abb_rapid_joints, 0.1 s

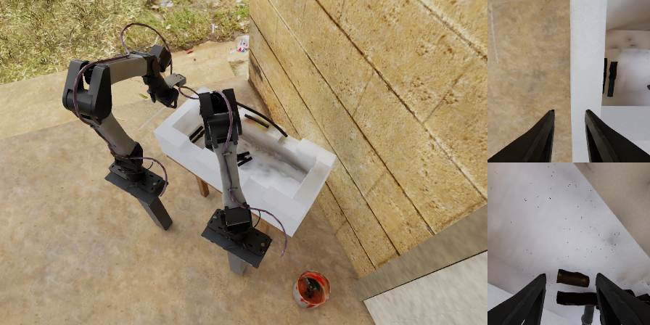R joints 42 126 75 -40 0 7, 277 39 413, 0 -1 -100, 57 -82 1, 50. L joints 12 84 54 -47 4 17, 288 257 550, 23 -3 -97, -10 -100 0, 30. Camera -252 -374 1401, 45 26 -85, 50 -87 0
T_ROB_R: MoveAbsJ [42.3,125.6,74.6,-39.6,0.3,7.1], vmax, fine, tool0;
T_ROB_R: g_MoveTo 50.0;
T_ROB_L: MoveAbsJ [11.7,84.4,54.4,-47.0,4.1,16.6], vmax, fine, tool0;
T_ROB_L: g_MoveTo 30.2;

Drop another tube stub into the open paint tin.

T_ROB_R: MoveAbsJ [42.2,126.3,74.3,-38.9,0.4,7.0], vmax, fine, tool0;
T_ROB_R: g_MoveTo 51.1;
T_ROB_L: g_MoveTo 30.0;
